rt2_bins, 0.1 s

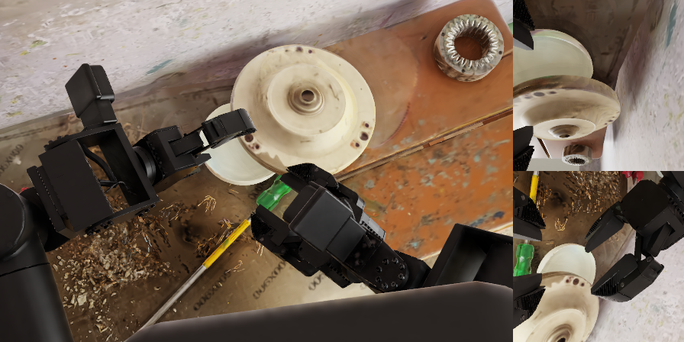R 273 -67 101, 66 30 -69, 51 -86 11, 39. L 366 -45 75, 13 -71 -69, 2 -69 72, 82. Camera 153 6 891, 20 -8 -98, -36 -93 0

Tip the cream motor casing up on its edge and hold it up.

0 128 133 126 128 128 129 150 130 122 129 124 130 127 0
